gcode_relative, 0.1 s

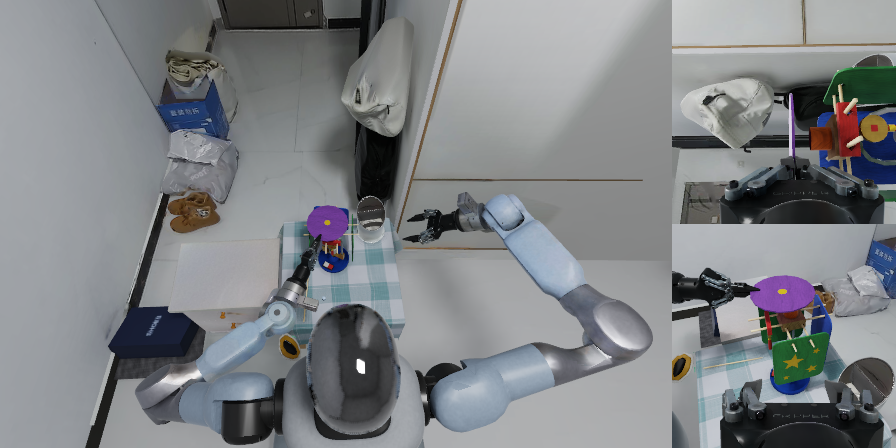R 497 -220 364, 26 72 -64, 94 -34 0, 69. L 520 59 312, 90 -43 3, 4 0 -100, 3. Camera -81 20 1327, 54 -1 -84, -5 -100 -2

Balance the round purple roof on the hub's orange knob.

T1 G91 G1 X0.0 Y0.0 Z0.0 A0.0 B0.0 C0.0 S69.8
T2 G91 G1 X3.3 Y-2.4 Z-1.6 A-0.1 B0.2 C0.1 S0.0
